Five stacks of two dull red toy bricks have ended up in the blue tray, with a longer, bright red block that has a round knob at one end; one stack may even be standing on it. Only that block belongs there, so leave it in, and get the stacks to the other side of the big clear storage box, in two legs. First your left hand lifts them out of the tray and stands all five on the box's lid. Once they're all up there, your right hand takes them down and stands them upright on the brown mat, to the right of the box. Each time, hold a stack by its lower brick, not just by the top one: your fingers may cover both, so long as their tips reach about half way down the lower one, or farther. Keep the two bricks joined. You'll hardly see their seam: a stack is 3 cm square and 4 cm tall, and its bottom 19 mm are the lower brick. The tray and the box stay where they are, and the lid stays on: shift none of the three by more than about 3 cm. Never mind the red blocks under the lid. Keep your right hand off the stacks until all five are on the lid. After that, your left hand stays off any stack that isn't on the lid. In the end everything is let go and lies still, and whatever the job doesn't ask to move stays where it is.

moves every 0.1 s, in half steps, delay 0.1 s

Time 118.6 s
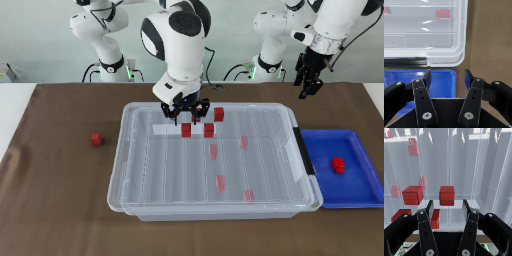C553 R501663376500600502400500497056e430597471 L594648400500600500498500600056e606578519

R500536504
R500532504
R498532504
R498530504
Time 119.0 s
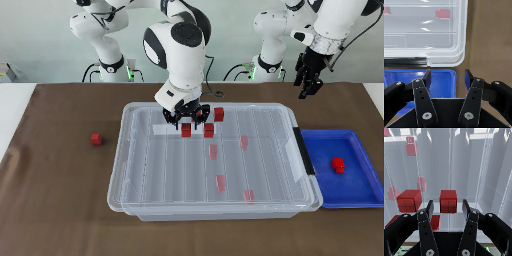C553 R502668376500600502400500497056e430597471 L594648400500600500498500600056e606578519

R496528502
R496526502
R496526502
R496526502
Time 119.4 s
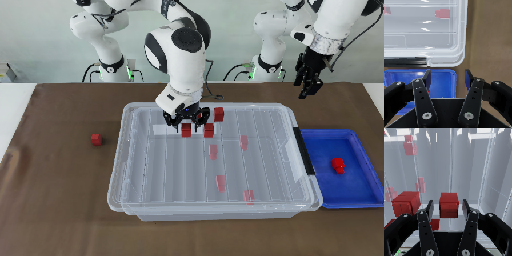C553 R502672376500600502400500497056e430597471 L594648400500600500498500600056e606578519

R496520500
R494514500
R494508500
R496506500
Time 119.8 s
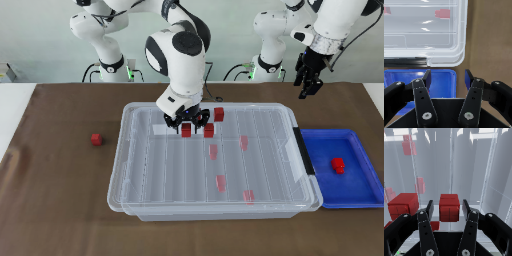C553 R502674376500600502400500497056e430597471 L594648400500600500498500600056e606578519

R496506500
R496506500
R494506500
R494502502
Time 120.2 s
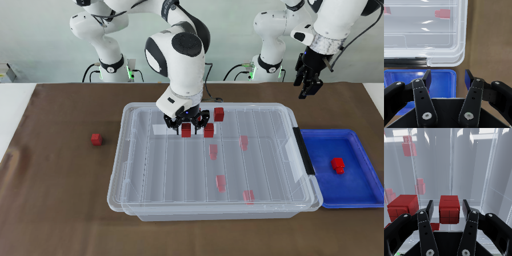C553 R502675376500600501400500497056e430597471 L594648400500600500498500600056e606578519

R496498506
R498494506
R500492506
R500494504
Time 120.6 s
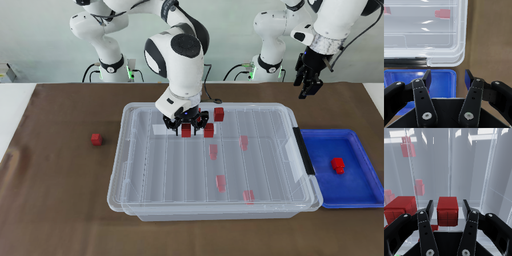C553 R501675376500600500400500498056e430596472 L594648400500600500498500600056e606578519

hold
hold
hold
hold
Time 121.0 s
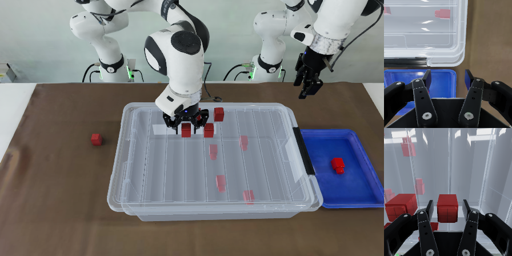C553 R501675376500600500400500498056e430596472 L594648400500600500498500600056e606578519

R502502498500500500460
R502502498500500500460
R502502498500500500460
R502502498500500500463
